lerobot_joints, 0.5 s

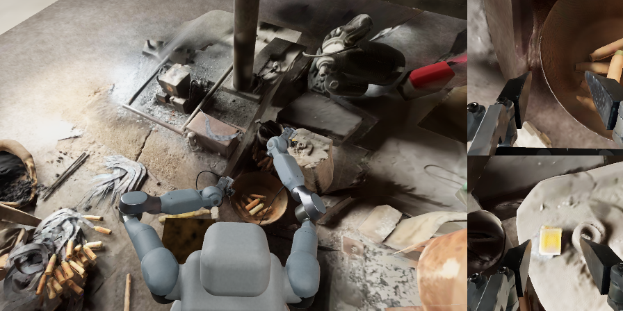R joints 1 72 -23 45 87 -21 62, 816 -344 383, 60 -47 -65, -61 -79 0, 48. L joints -7 -53 74 -97 -96 21 -36, 552 20 256, 55 -29 -78, -53 -85 -5, 50. Camera -85 11 1614, 53 0 -85, 2 -100 2
{"right_j1.pos": 0.9, "right_j2.pos": 72.0, "right_j3.pos": -22.6, "right_j4.pos": 45.3, "right_j5.pos": 86.6, "right_j6.pos": -20.7, "right_j7.pos": 61.9, "right_grip.pos": 47, "left_j1.pos": -7.2, "left_j2.pos": -53.1, "left_j3.pos": 74.1, "left_j4.pos": -96.9, "left_j5.pos": -95.7, "left_j6.pos": 21.2, "left_j7.pos": -36.1, "left_grip.pos": 49}

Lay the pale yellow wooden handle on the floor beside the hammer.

{"right_j1.pos": 0.9, "right_j2.pos": 72.0, "right_j3.pos": -22.6, "right_j4.pos": 45.3, "right_j5.pos": 86.6, "right_j6.pos": -20.7, "right_j7.pos": 61.9, "right_grip.pos": 46, "left_j1.pos": -6.2, "left_j2.pos": -57.2, "left_j3.pos": 78.3, "left_j4.pos": -95.9, "left_j5.pos": -91.6, "left_j6.pos": 24.8, "left_j7.pos": -29.3, "left_grip.pos": 50}
